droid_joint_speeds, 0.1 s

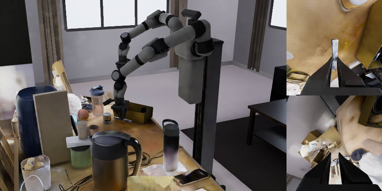R joints -64 92 -74 -104 -28 -40 -52, 306 -384 212, 0 1 -100, 66 75 1, 21. L joints -76 -6 -110 -42 87 53 -25, 441 49 82, -13 -1 -99, -75 -65 11, 13. Camera 913 1703 845, -32 -88 -34, -94 34 0

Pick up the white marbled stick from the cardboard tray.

[0.00, 0.00, 0.00, 0.00, 0.00, 0.00, 0.00, 0.77, 0.25, -0.12, -0.11, 0.36, -0.30, -0.14, -0.23, 1.00]
